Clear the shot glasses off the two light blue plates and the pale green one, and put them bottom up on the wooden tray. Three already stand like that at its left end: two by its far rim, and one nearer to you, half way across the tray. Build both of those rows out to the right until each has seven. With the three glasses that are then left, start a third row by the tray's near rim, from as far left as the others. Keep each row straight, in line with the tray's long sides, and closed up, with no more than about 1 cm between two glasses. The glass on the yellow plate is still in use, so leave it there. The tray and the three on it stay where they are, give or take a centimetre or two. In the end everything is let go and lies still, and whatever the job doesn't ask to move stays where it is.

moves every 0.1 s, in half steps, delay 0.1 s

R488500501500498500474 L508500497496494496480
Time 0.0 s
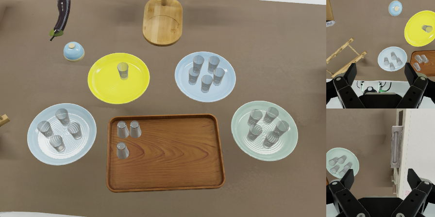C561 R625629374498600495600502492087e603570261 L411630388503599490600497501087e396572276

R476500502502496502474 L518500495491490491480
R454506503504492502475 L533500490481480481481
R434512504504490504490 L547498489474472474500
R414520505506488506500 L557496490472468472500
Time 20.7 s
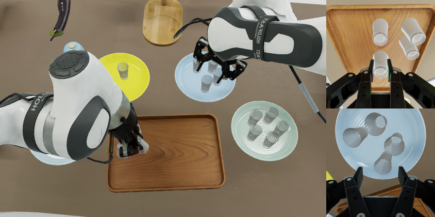C561 R531692380479598499586518452061e587579281 L485695329529596501496500600027e407571247

R502496496
R502496496
R502496496
R502496496
R502496496
R502496496
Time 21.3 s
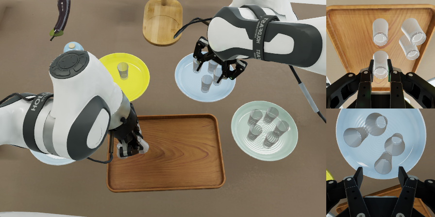C561 R531692380479598499586518453061e587579281 L485695329529596501496500600027e407571247

R502496496
R502498494
R502500494
R502500494
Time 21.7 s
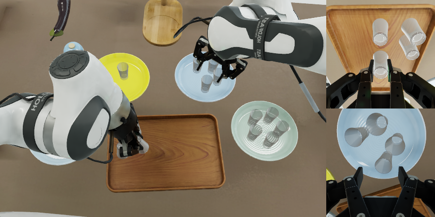C561 R531692380478598499586519453061e587578280 L485695329529596501496500600027e407571247

R502502496
R502502496
hold
hold
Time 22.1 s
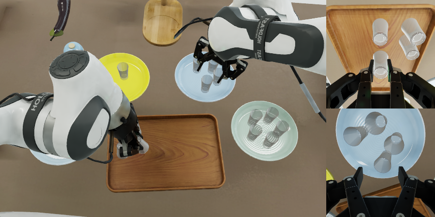C561 R531692379479598499586518453061e587578280 L485694329529596501496500600027e407571247

hold
hold
L498502496
L498502496
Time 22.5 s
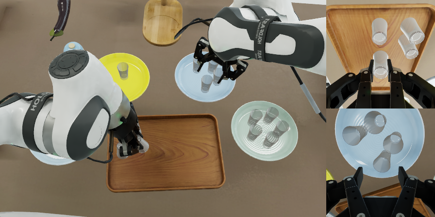C561 R531692379479598499586518453061e587578280 L485694329529596502496499600026e407571246

L498502496
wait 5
R500506502501500484500 L500510498497500518490
R500510502502500466500 L500518500498500534490
R500514502501502460500 L506524504497498544490
R490514503500504462500 L517524511495498546490
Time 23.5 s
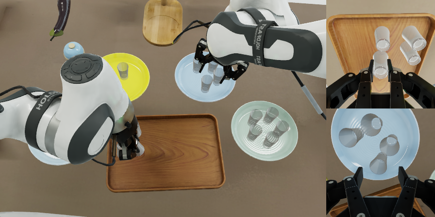C561 R533693378489599500588510454061e586578280 L482696327513599504496496600026e409572247

R491520511498504474500 L521524513492500529490
R497530518499504484500 L525526514487500509490
R502540524497504490500 L523526513486500495490
R504546524497506490500 L515524511488500493490
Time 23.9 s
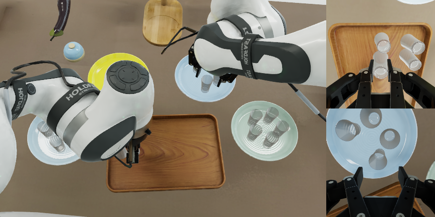C561 R532694376497600500589503454061e584579280 L481699327497600505495495600026e412572250

R500542526499504492500 L519516511490502493490
R496538526501504492500 L523510511492502493490
R494528524502504494500 L523508511494504492490
R494520524502504494500 L525506510494502492490
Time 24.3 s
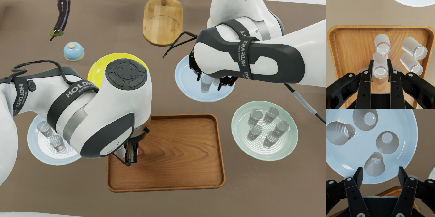C561 R532699376498600499589501454061e583580282 L480700327497600503494497600026e412572253

R494514524504504494500 L525506510494502492490
R494510524504504494500 L525506510494502492490
R495510522504504494500 L523508509494502492490
R495512522502504494500 L518510505494502494490
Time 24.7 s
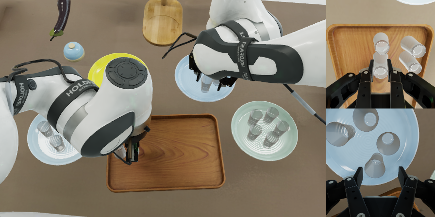C561 R532699377498600499589501454061e583581283 L482700328499600503494497600026e412572254

R493512518502504494460 L512510501494502496490
R495510514500502496460 L508508497496502498490
R497506508500502498460 L504502498
R502502502498500500460
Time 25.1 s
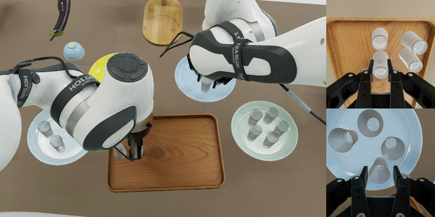C561 R531701380500600500588500453033e582582285 L484702329501600500495500600026e411572259

R506498498498500500467 L496496498
R506498494498500500467 L494496498
R504498494498500500467 L494496500
R504498494 L492496501
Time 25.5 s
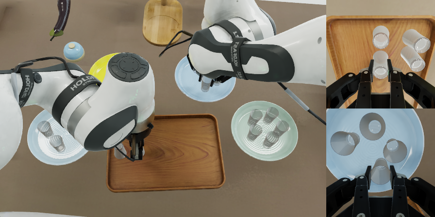C561 R531701380500600500588500452033e581582285 L484702328501600499495501600026e411572259

R504498494 L492496503
R502498494 L492496503
R502498496 L492496503
R502482496 L492496503502500502524
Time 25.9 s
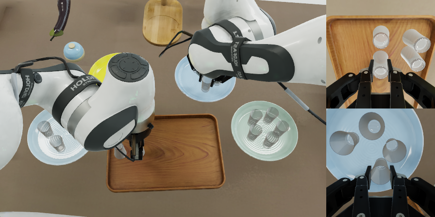C561 R531701380500600500588500452033e581582285 L484702328501600499495501600026e411572259

R502466496 L492496501502500502524
R500436496503498508490 L494488500502500502524
R498410498505496516490 L494480498500500502516
R498418496505496516490 L494482496
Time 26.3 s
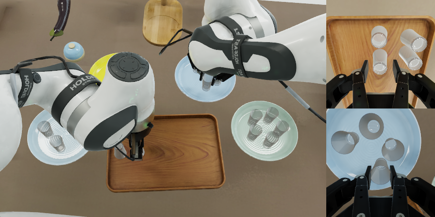C561 R532696380500600500588500452033e582581283 L484700329500600501496499600050e411572257

R493410490506492528490 L496464494497500492500
R487406483509488540490 L502450494497500482500
R481398477511486547490 L503434492498500466500
R480392473513484551490 L501428488499498458500
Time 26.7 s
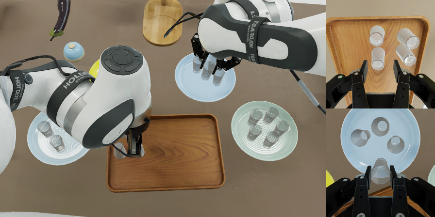C561 R530683381484599502588515456033e586577277 L484695331507600500497500600050e410572251

R472398468517486551490 L499428484501498452517
R466410466517486551490 L497430484503498448517
R462432464519488551490 L499434484503498446515
R462448466519488551490 L501436486503498446500
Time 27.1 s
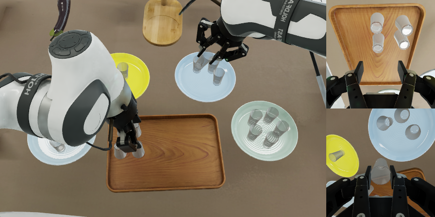C561 R524668378459591504584540463033e590573269 L485682330533594501497500600067e405572239

R464470468519488549490 L506440504501498446500
R466484470519490549490 L509440521501498446500
R470492474519490545490 L513450545499498448500
R477494477517492541490 L516462563497498450500
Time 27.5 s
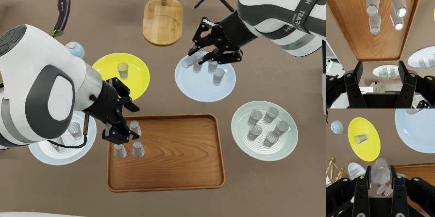C561 R517665373436576505572563472033e591572265 L485671334557582504497497600067e398573234

R483494481516496533490 L518476561493498460500
R483490481514496533490 L524486569489500461500
R481490479514494537490 L533490580489500457500
R485490481512494533490 L535498578489502461500
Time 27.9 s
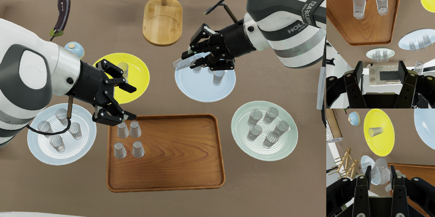C561 R512665371423563506561576479033e592572265 L485664343573568506497495600067e396571239

R485492485512494533490 L540508590489502461500
R481492489512494535490 L546512597489500459500
R482494493512496533490 L546514591490500463500
R484500497512496535490 L550522591489500461500
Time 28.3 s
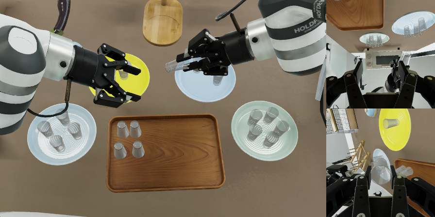C561 R508663368413549505548587485033e592572266 L488660353585553505497495600067e397570251

R486504501512496535490 L554524585489500461500
R490504503510496533490 L549526575492500462500
R493504508510496533490 L548530567492498462500
R495502510510498533490 L544530559492498464500
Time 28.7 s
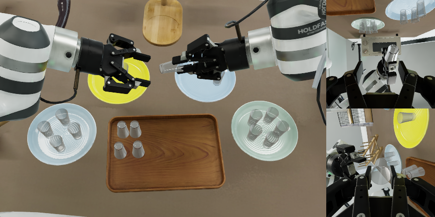C561 R505663366406534502534594490033e592573270 L494659361593536503498496600067e400570264

R497502512510498531490 L539530552492498466500
R499502516510500525490 L531530544490498475500
R499502516510500525490 L527530538492496472500
R499498518510500527490 L526528532492496470500
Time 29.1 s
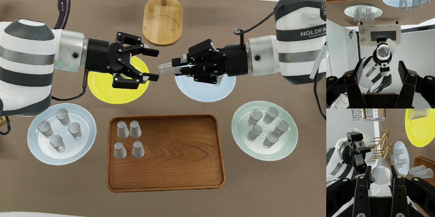C561 R505663365402521499521598493033e592575275 L498659365597523502499496600067e402572273

R499496520510500529490 L526530526492496468500
R502500524510500525490 L522534527492498472500
R502502526510502525490 L520536527492496472500
R502502526510502525490 L520536529492496472500
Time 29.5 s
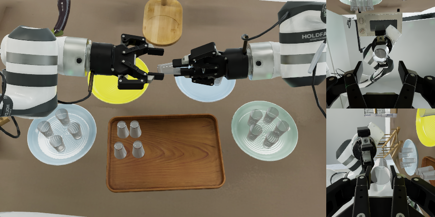C561 R505663364400509496509600496033e592577280 L501658364600509501499496600067e403574279

R500500524509502519490 L516536529491496481500
R500502524507504514490 L512538529491496487500
R500500524505506508490 L508534530492496493500
R499498522504506506490 L506532528492496495500
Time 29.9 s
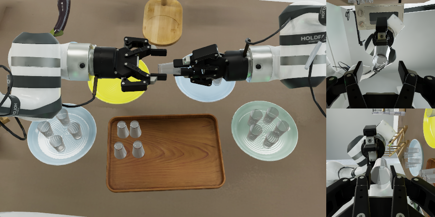C561 R505663365400502494502600498033e592579283 L503658365600501501499496600067e404575283

R499498520504508504490 L504532526492494497500
R501498520504508504490 L504534524490494497500
R501502516504506504490 L503534520492496499500
R501504512 L503530514494498498500
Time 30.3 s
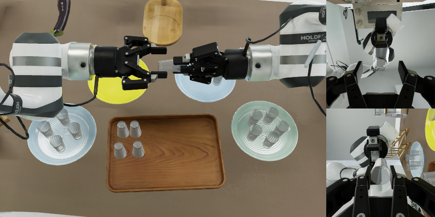C561 R505662367400500497500600500033e592580284 L503660367600500503497498600067e404576285

R501506508 L505522510
R498504504 L504510504
hold
L502494496
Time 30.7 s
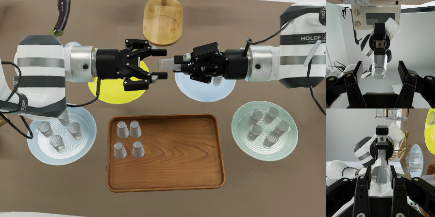C561 R505663368400500498500600500033e592580285 L503663369600499503497500600067e405578289

L500492494
L500494494
L498494494
L496494494
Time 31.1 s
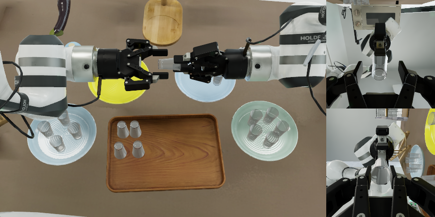C561 R505663368400500498500600500033e592580285 L504663369600499503497500600067e405578289

L496494494
L496494494
L496496494
L498498494
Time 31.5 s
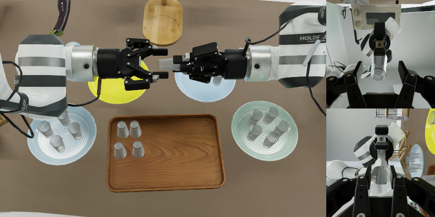C561 R505663367400500497500600500033e592580285 L504662369600499503497499600067e405578289

L498502494
L498504494
L498504496
hold
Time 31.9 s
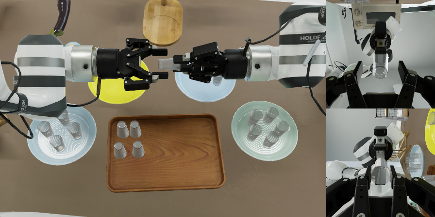C561 R505663368400500498500600500033e592580285 L503662368600499503497499600067e405577288

hold
hold
hold
L500500502498500500460
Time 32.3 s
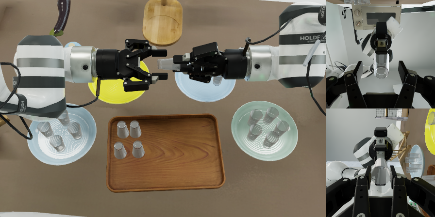C561 R505663368400500498500600500033e592580285 L503662368600499503497499600067e405577288

L500500502498500500460
L500500502498500500460
L500500502498500500460
L500500502498500500467
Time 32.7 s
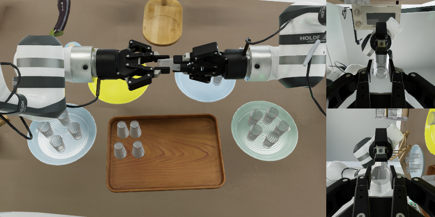C561 R505663368400500498500600500033e592580285 L503662368600500503497500600027e405577288

L502500500498502500473
L502500500500500500473
L502500500500500500473
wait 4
R504500498500500500529
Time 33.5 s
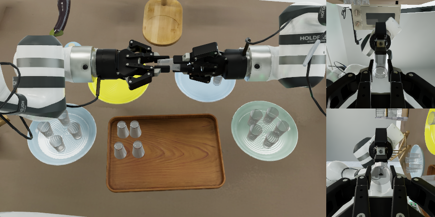C561 R505663368400500498500600500033e592580285 L503662368600500503497500600027e405577288

R504500500500500500529
R510500499499500492529 L492500499499500508490
R516500499499500486521 L480500499499500516490
R524500500500498472509 L470500494500502532490
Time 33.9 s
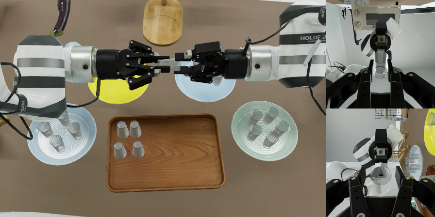C561 R505663369400501499501600501062e592580284 L503663369600502504496501600027e405576286

R530498496499496460500 L461500484501504544490
R538500500499496452500 L462500472501504552490
R540500505499498450500 L466500464501502554490
R541510511501498450500 L475508450502502556490
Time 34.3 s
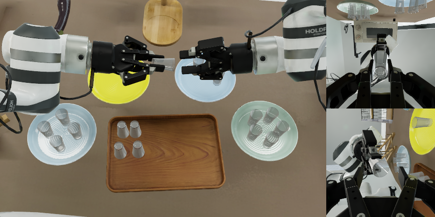C561 R510664370402522499522598501062e593577279 L499663368597525504495501600027e403573278

R539520518499496450500 L480516441500504556490
R539534522499496450500 L482524439500504556490
R540544526499496452500 L482530441500504556490
R540548528499496452500 L482536443502504556490
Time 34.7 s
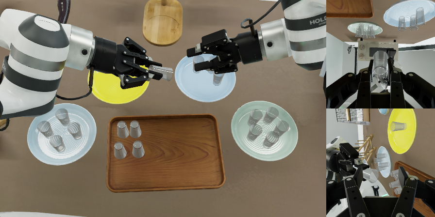C561 R517667373411545500545589502062e593575274 L498665361586551504495501600027e402571266

R540550528499496450500 L482540445500504556490
R540550530499498450500 L482544445500504556490
R540550532499498450500 L483548447500504556490
R540552534497498452500 L481550449500504556490
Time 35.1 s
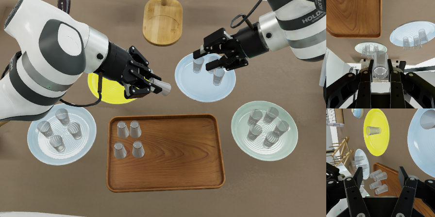C561 R523674377424565500565576502062e592575274 L497670354568574503494501600027e402570260

R540554536497498452500 L481552449500504556490
R541558539497498450500 L479552455500504556490
R541562541497498450500 L475552461500504556490
R539562542497498452500 L474548476497504554490
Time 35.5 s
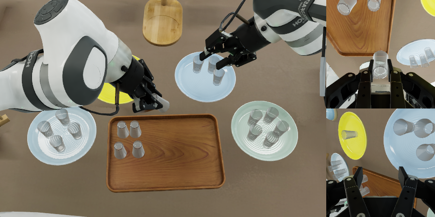C561 R530679381442581500581558502062e591575275 L497676346545589503494500600027e403570257

R535560540497498456500 L475544486497504550490
R530552536498498462500 L480536495495504540490
R526548530498498466500 L484536505492504537490
R522544527498498468500 L489538511492504535490
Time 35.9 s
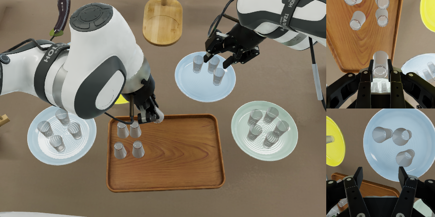C561 R534684384458591500591542503062e589577279 L494679342525597505493497600027e405571257

R519540523498500472500 L491540513490504533490
R517538521498500474500 L495538514490504529490
R517534519499500478500 L495534514489506523490
R517532519498500476500 L493532516491506523490
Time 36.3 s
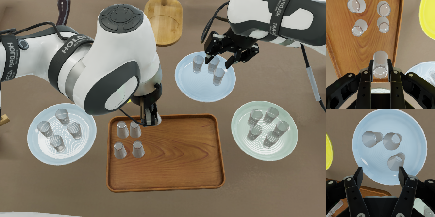C561 R536688386467594500594533503062e587578281 L494682342513599504493497600027e407571262

R519532519498500476500 L489532517492504525490
R517532519498500476500 L489530515494504524490
R513528515499498482500 L491526515493504518490
R511524513499498486500 L493522514493504512490
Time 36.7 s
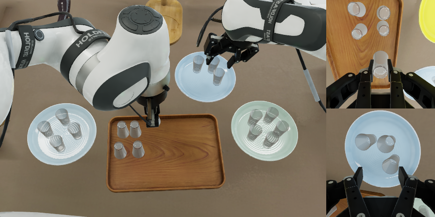C561 R537689387474596500596526503062e586579282 L494684342505600503494497600027e409572266

R511522513497500488500 L489518515493504510490
R513520511497500490500 L487518515495504510490
R513520511497500490500 L485516515495504510490
R511520509497500490500 L487516515495504510490
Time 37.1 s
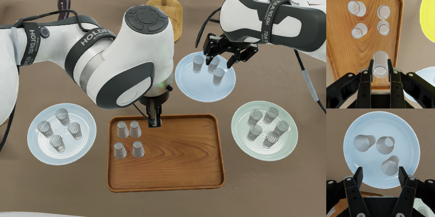C561 R538690387475597500597525503062e586580283 L494685342503600503494497600027e409572268

R506516508497500492500 L491514515494504506490
R502512504498498494500 L499512510496502504490
R502506502 L500508506
hold
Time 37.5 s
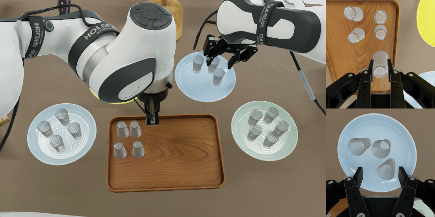C561 R538693389479598500598521503062e584581284 L493687344500600500495500600027e410573271

R504496498
R502494496 L498494496
R502496496 L496494496
R500496496 L494496498
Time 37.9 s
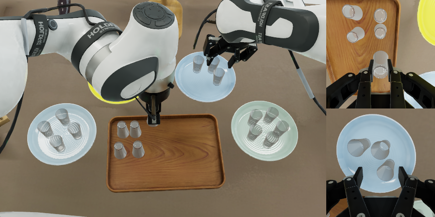C561 R539692389479598499598521503062e584581285 L494687344500600500496500600027e410573272

R500496496 L494496498
R500496496 L494496498
R500496496 L494496498
R502496496 L494496498
R502496496 L494496498
R502496496 L494496498
R502496496 L494498498
R502498496 L494500496
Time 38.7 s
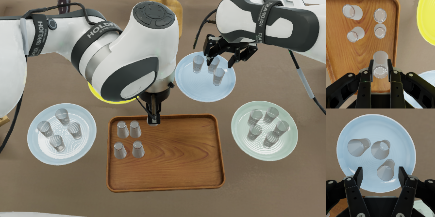C561 R539692389479598499598521503062e584581285 L494686344500600500495500600027e410573272

R502498496 L494502496
R502500496 L496504498
R502502496
R502502496
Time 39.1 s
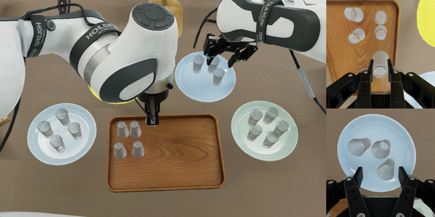C561 R539692389479598499598521503062e584581284 L493686344499600501495499600027e410573271

R502502496
hold
L504500502
L504500502
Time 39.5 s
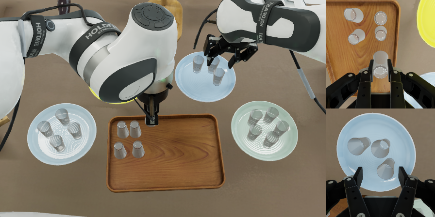C561 R539692388479598499598521503062e584581284 L492686344499600501495499600027e410573271

L504500500
L504500500
L504500500
hold
R504506496501500484500 L502516500
R509512489502500468500 L502534498
R505514486502502464500 L500552498
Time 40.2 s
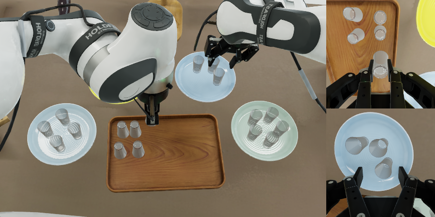C561 R541692388486599500599514504062e584581284 L493687344500600501495499600027e410573271

R497516482500502466500 L498564498
R497518488499502478500 L498568502
R502524498499504488500 L502568504
R506532506498504494500 L504560504
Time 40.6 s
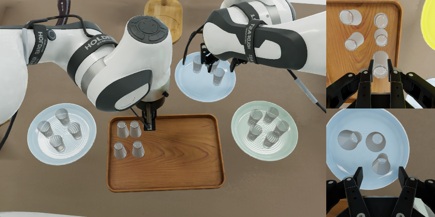C561 R540694385498600501600502505062e582581283 L491694343500600502495498600027e410573273

R509540509498504496500 L506552504
R503542512 L506540504
R499542514 L506532502
R495532514 L508524501
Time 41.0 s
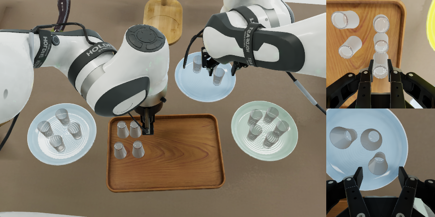C561 R541697384499600499600501504062e582581284 L490699344500600501495499600027e411574276

R495524516 L508518501
R495518514 L510516503
R495514514 L510516503
R495514514 L510516503
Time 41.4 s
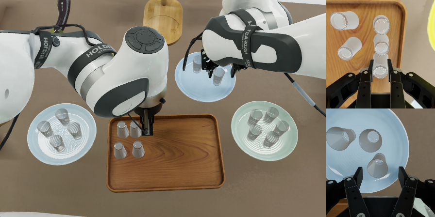C561 R541699384499600499600501504062e581582285 L490700343500600501495499600027e411574276

R495514514 L510516503
R495514514 L510514501
R495510512 L510510503
R495506510502502498460 L508504503
